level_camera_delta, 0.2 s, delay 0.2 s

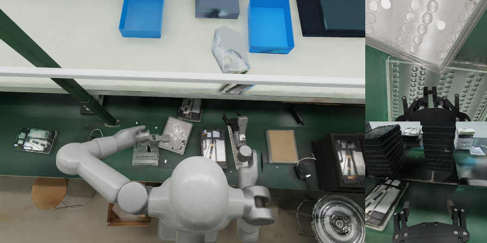R 277 1084 388, -11 29 95, 99 -1 12, 71. L -224 1265 241, 0 100 1, 17 1 -98, 8. Camera 1282, -1 95 30, 100 1 0

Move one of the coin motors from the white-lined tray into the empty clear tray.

L500501500500500500515
